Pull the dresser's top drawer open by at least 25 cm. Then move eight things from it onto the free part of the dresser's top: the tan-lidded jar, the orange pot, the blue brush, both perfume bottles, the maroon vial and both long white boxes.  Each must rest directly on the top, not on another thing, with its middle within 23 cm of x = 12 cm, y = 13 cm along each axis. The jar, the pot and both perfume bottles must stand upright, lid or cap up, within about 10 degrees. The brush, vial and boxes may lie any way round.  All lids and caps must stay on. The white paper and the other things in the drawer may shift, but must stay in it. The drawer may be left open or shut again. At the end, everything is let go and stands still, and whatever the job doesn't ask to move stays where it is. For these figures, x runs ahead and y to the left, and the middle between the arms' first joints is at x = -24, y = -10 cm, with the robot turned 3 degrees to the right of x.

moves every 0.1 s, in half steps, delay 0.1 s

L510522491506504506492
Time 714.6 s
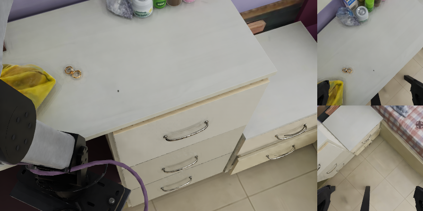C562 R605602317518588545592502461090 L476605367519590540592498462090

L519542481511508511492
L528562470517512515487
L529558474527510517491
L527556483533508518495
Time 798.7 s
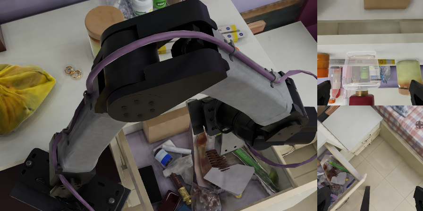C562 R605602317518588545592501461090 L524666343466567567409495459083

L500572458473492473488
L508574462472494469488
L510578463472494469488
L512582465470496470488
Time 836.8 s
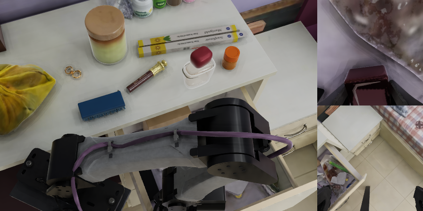C562 R605602317518588545592501461090 L514738302506600505568500426041

L500490500500500500494
L500478500500500500504
L502452502
L502426504
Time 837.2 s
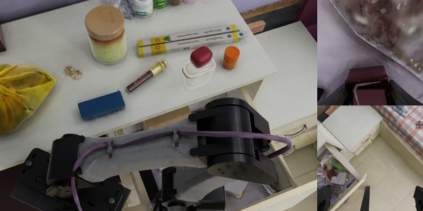C562 R605602317518588545592501461090 L514737302506600505568499426040

L507390512
L509372520
L511360527
L508360532
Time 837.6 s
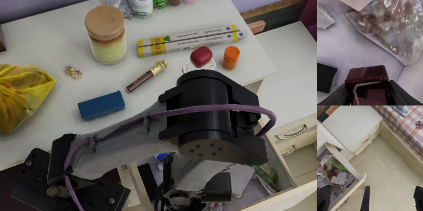C562 R605602317518588545592501461090 L517718304510599504567496426040

L489382527503508520500
L479402521506518534500
L473426517508526546500
L469434520511530552500
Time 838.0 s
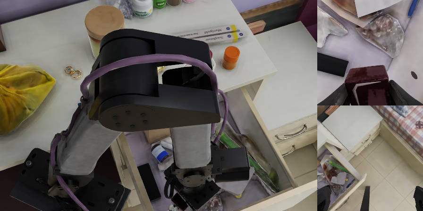C562 R605602317518588545592501461090 L520702307503600504563501422040

L467434520513532551500
L467430522513534551500
L467428520515536551500
L469428522515536551500
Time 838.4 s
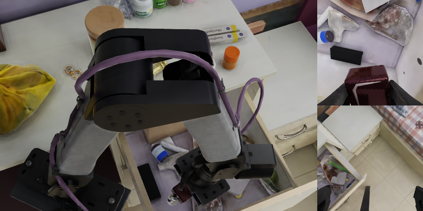C562 R605602317518588545592501461090 L520694309485598509548516414040

L465430522515536553500
L461432524515536555500
L459430528515538555500
L462426530517538555500
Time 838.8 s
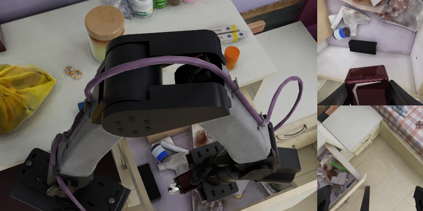C562 R605602317518588545592501461090 L520686310469593518529527408040

L464424534517538555500
L464422536517538555500
L462422540517538555500
L462420544517538555500
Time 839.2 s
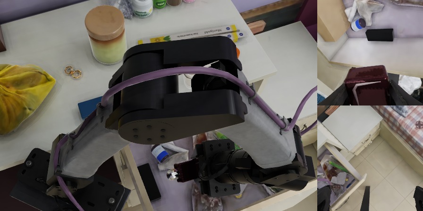C562 R605602317518588545592501461090 L520679313455584529506536407040

L466434536514528545500
L469448526512520533500
L475460517509512524500
L479464515507508518500
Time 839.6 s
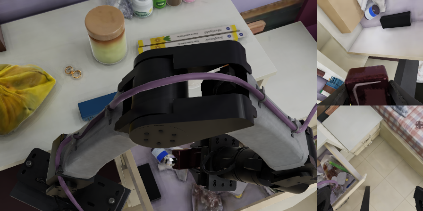C562 R605602317518588545592501461090 L518675316448577537492539408040

L483468513507506514500
L485470513507504512500
L487474511507504510500
L490480507504502508500
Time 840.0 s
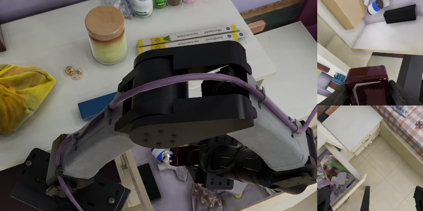C562 R605602317518588545592501461090 L516673317446574539489540409040

L494486504
L498490500
L500496500
hold
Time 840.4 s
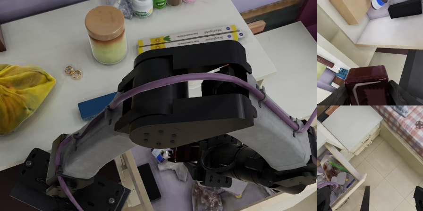C562 R605602317518588545592501461090 L515671318444572541487541410040

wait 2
L496498506500506504500
L493496514501510512500
L485492529503520524500
L478490541504528536500
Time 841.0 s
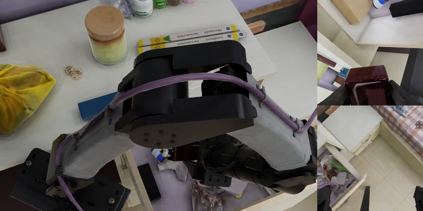C562 R605602317518588545592501461090 L515670319444570543482541411040

L472492548504534544500
L471492554505536548500
L469488556507536548500
L467486558507538550500
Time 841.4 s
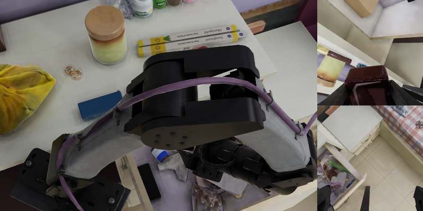C562 R605602317518588545592501461090 L513669325440558555461538416040

L463486558507538552500
L465486558507538554500
L467488558507538554500
L469488556505538554500
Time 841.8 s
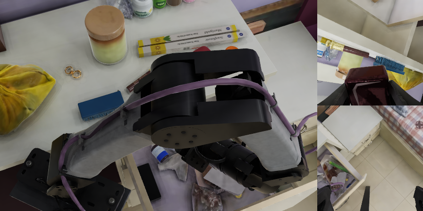C562 R605602317518588545592501461090 L509667333440543568439531427040

L469488556505538554500
L471488556505538554500
L473492556505538552500
L475494555505540552500
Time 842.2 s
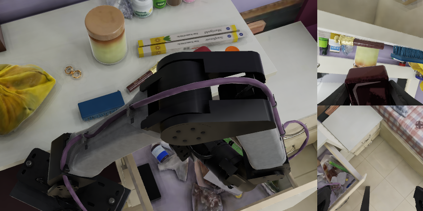C562 R605602317518588545592501461090 L505665341444527579422516440040

L477502555507540550500
L481510553506540546500
L490514539504528532500
L495520528503524524500
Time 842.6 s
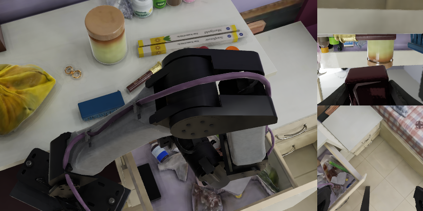C562 R605602317518588545592501461090 L501664348454512588411497454040

L499526522503522520500
L493526516503516518500
L491528511501508512500
L492528506500504506500
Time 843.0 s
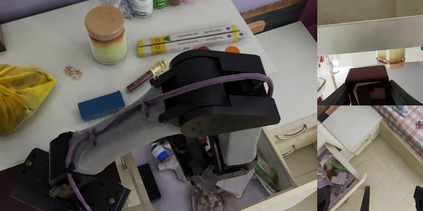C562 R605602317518588545592501461090 L502667350461508592408490462040

L492528504
L490532503
L490530503
L490526503
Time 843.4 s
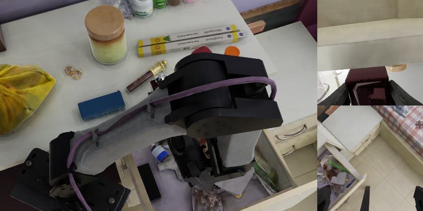C562 R605602317518588545592501461090 L502669350463507593407489464040

L490522503
L490520503
L488520503
L488518501
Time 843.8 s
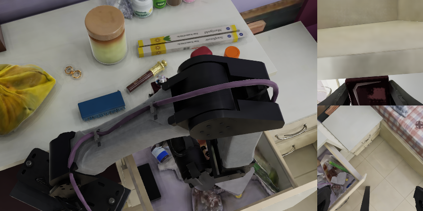C562 R605602317518588545592501461090 L502671351463507593407490464040

L488516501
L488514501
L488512501
L488512501500498502527
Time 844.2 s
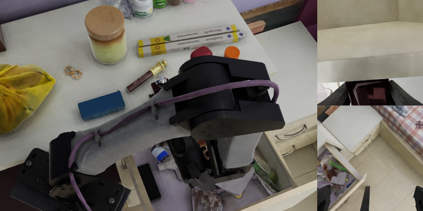C562 R605602317518588545592501461090 L502671351463507593407490464040

L488510501500498502527
L490508501500498500517
L494504500
hold
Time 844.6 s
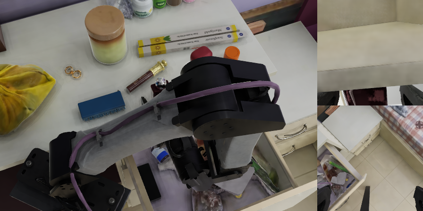C562 R605602317518588545592501461090 L501672351462507592408488463066

hold
hold
hold
hold
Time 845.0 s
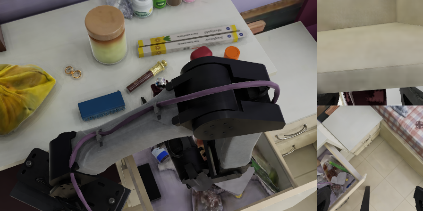C562 R605602317518588545592501461090 L501673351463507592408489463066

hold
L505486484496504498500
L512474467494506496500
L527452442486514493500
L540434422481518489500
L543426412473520489500
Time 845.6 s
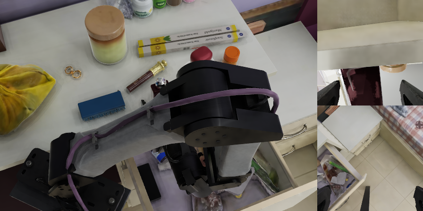C562 R605602317518588545592501461090 L504667344470512595405490471066

L537426410470520494500
L515450439476512505500
L496472468485504513500
L485492491493498516500
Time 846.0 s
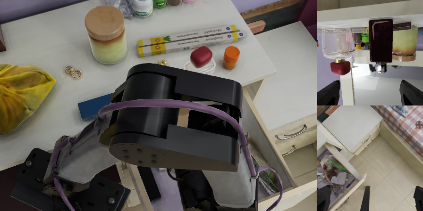C562 R605602317518588545592501461090 L510658333482524595402495483066

L488494497497496512500
L492494498498498508500
L494492498498498508500
L496494498498498506500
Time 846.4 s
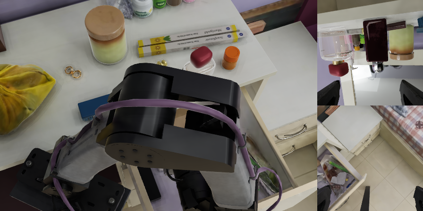C562 R605602317518588545592501461090 L509658333480524595402491482066

L498494498
hold
hold
L504498500
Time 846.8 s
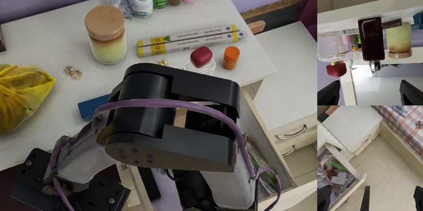C562 R605602317518588545592501461090 L508658333479524595403488481066

hold
hold
hold
hold
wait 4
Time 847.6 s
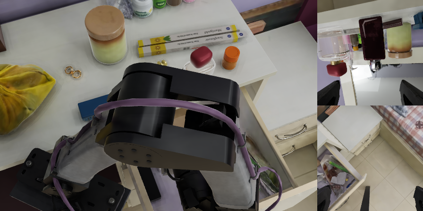C562 R605602317518588545592501461090 L508658333479524595402489481066

hold
hold
hold
hold
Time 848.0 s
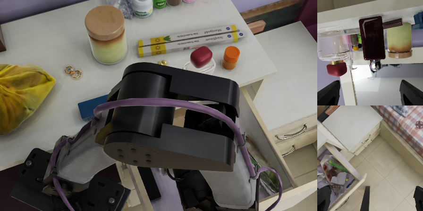C562 R605602317518588545592501461090 L508658333479524595402489481066

hold
hold
hold
hold
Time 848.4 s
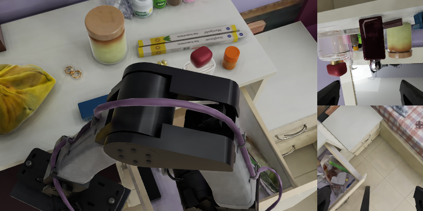C562 R605602317518588545592501461090 L508658333479524595402489481066

done
